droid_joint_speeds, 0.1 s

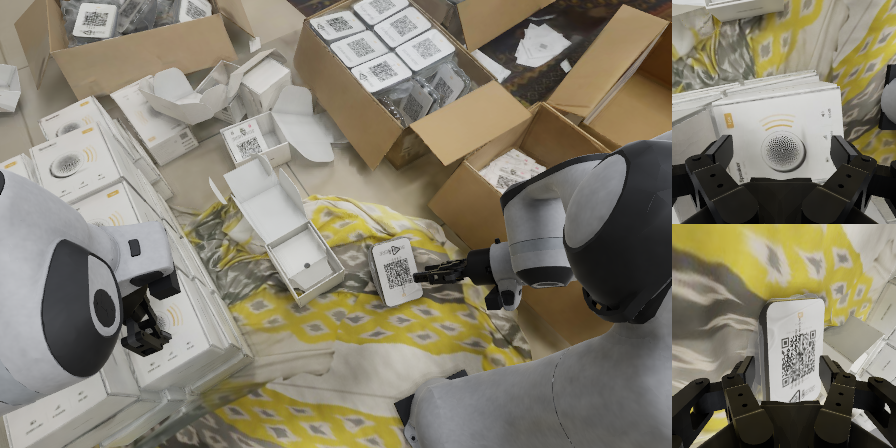R joints -20 5 -27 -163 65 123 26, 273 -292 72, 39 67 -63, -21 73 65, 58. L joints 0 -39 1 -153 -1 113 45, 332 200 310, -1 -1 -100, -100 0 1, 85. Camera 111 6 865, 40 -18 -90, -39 -92 1

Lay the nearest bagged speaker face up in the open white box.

[0.00, -0.02, 0.00, -0.03, 0.02, 0.03, -0.03, 0.32, 0.00, 0.00, 0.00, 0.00, 0.00, 0.00, 0.00, 0.00]
